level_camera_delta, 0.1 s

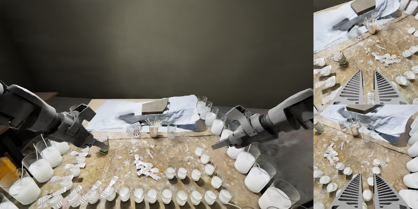R 281 448 406, -27 86 43, 86 2 50, 32. L -240 442 397, 24 87 44, 87 0 -49, 32. Base. Camera 677, 1 50 86, 100 -1 0

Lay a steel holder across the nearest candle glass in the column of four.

R492519506498501504501 L500500500500500500501 B500500500
